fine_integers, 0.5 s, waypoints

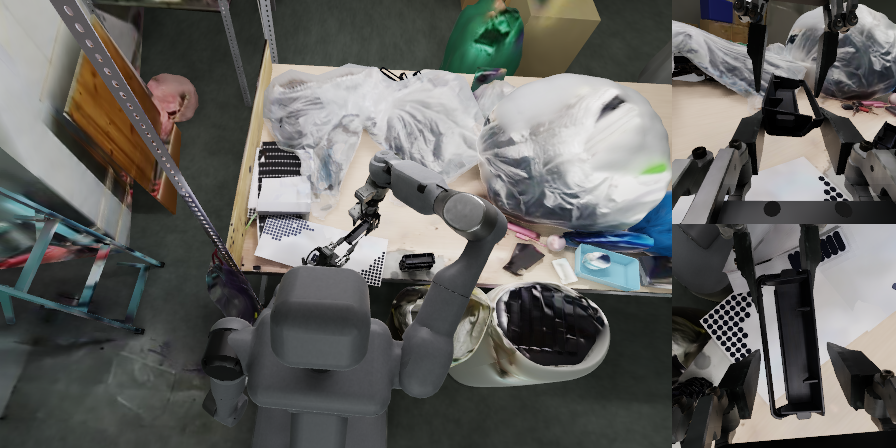R 481 -84 181, -22 15 -96, 65 76 -3, 56. L 442 -57 168, 76 -64 1, -64 -76 12, 41. Camera -109 -20 1342, 46 2 -89, 9 -100 2
48068,-8419,18112,-9982,-27016,-928,5594,44155,-5655,16842,18057,-5359,17418,4082

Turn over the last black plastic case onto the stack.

47917,-8586,18008,-9974,-26984,-846,2859,44164,-5649,16834,18037,-5356,17425,3040
